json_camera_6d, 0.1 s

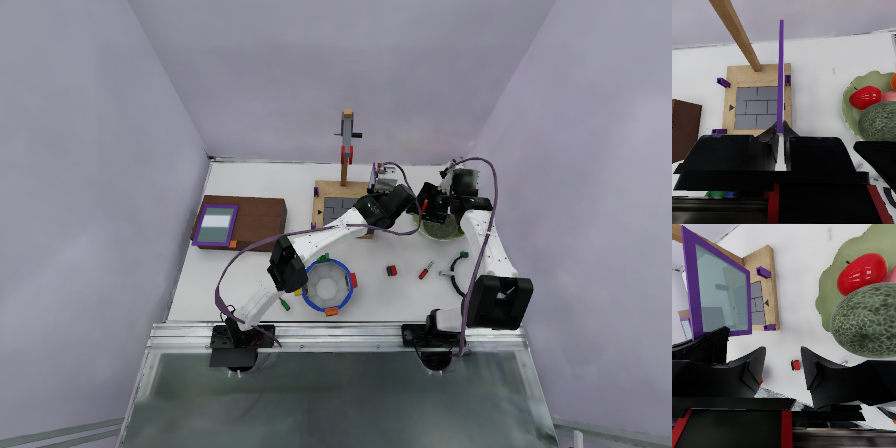R 272 -40 920, -33 -14 93, 88 32 36, 60. L 130 -73 929, 0 -49 87, 100 7 3, 6. Camera 973, 2 -50 -87
{"right": {"position": [0.272, -0.040, 0.920], "rotation": [0.351, -0.936, -0.019, 0.875, 0.321, 0.362], "gripper": 0.060}, "left": {"position": [0.130, -0.073, 0.929], "rotation": [0.075, -0.868, -0.490, 0.997, 0.068, 0.033], "gripper": 0.006}}

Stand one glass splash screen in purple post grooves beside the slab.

{"right": {"position": [0.271, -0.040, 0.920], "rotation": [0.351, -0.936, -0.019, 0.875, 0.321, 0.363], "gripper": 0.060}, "left": {"position": [0.137, -0.079, 0.926], "rotation": [0.033, -0.852, -0.523, 0.999, 0.039, 0.001], "gripper": 0.000}}
